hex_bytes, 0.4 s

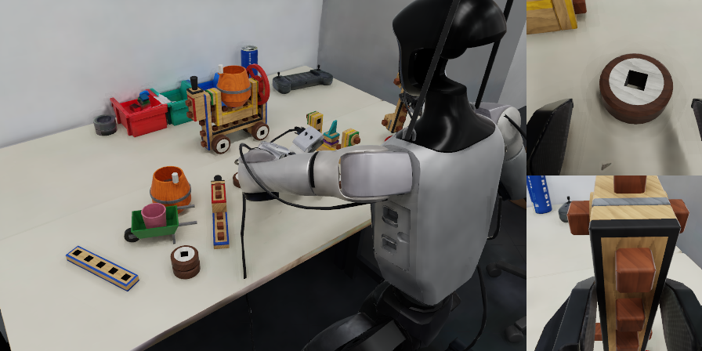R 369 465 1040, -35 12 93, 94 2 35, 31. L 139 582 860, 76 50 41, 48 0 -88, 66. Camera 625, 0 57 82, 100 0 0

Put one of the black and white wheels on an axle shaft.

8007F48008137FF804FFF7AA8228F77FE80B7FD320
